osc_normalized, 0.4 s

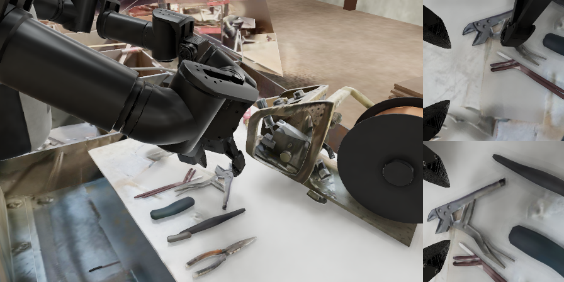R 472 -33 47, 24 17 -96, -57 82 0, 86. L 477 116 97, 0 -2 -100, -57 82 -2, 84. Camera 66 -740 641, 40 75 -52, 88 -47 0

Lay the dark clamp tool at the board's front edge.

[0.015, 0.036, -0.031, 0.006, -0.008, 0.020, -0.86, 0.000, 0.034, -0.022, 0.000, 0.000, 0.000, -0.83]
